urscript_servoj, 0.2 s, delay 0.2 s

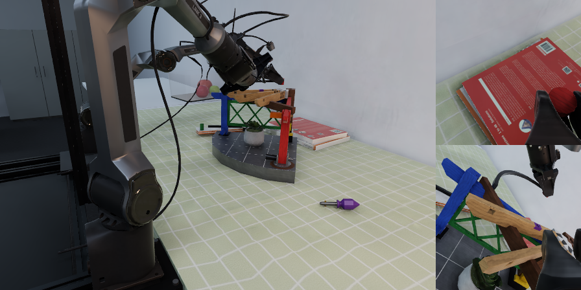R joints 26 89 -53 -48 -32 -2, 384 -13 243, 65 73 -22, 67 -41 62, 18. L joints -4 139 -142 -34 52 39, 629 168 201, 68 -47 -57, -57 -82 1, 20. Camera -46 -676 337, 42 84 -34, 89 -45 0
servoj([0.4498, 1.5606, -0.9259, -0.8420, -0.5539, -0.0350]) # right
rq_move(209) # right
servoj([-0.0637, 2.4200, -2.4719, -0.5868, 0.9058, 0.6791]) # left
rq_move(204) # left

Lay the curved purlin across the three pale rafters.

servoj([-0.0734, 2.3554, -2.3266, -0.6171, 0.8047, 0.7215]) # left
rq_move(255) # left
